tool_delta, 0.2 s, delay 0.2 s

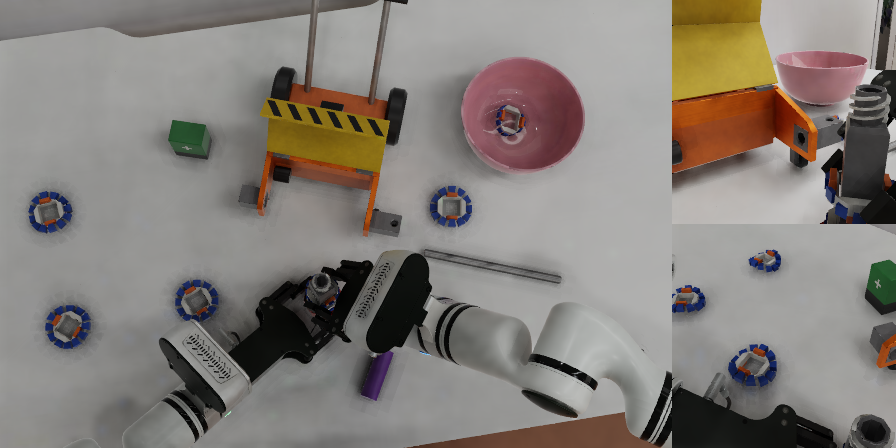R -11 910 159, -62 72 32, 45 0 89, 38. L -23 959 153, 66 39 64, 70 -1 -72, 46. Camera 975, 0 97 25, 100 0 0

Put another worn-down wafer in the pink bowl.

R541500459500500500462 L500500500500500500455
